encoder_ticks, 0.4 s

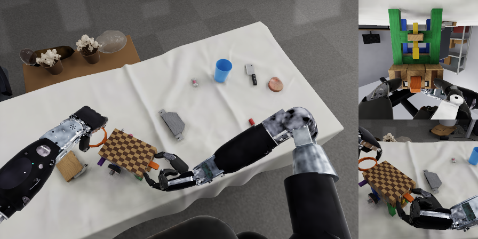R joints -79 -44 103 -109 119 32 16, 318 -9 108, 76 65 0, -65 76 0, 52, tips 28 4 146, 17 77 143, 2 26 75, -14 30 76, -32 34 79. L joints -95 44 -96 -69 -8 1 -31, 474 119 110, 13 12 -98, 65 -76 -1, 69, tips -16 1 142, -7 92 137, 6 33 70, 22 35 69, 39 39 70. Camera 125 -7 764, 41 -18 -89, -39 -92 1
1147,1553,3217,805,3400,2410,2232,52,28,4,146,17,77,143,2,26,75,-14,30,76,-32,34,79,962,2548,952,1261,1952,2055,1696,69,-16,1,142,-7,92,137,6,33,70,22,35,69,39,39,70

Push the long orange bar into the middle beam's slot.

1147,1553,3217,805,3400,2410,2232,58,28,4,146,17,76,143,2,26,75,-14,30,76,-32,34,79,960,2550,954,1242,1954,2070,1691,23,-16,1,142,-7,92,137,6,33,70,22,35,69,39,39,69
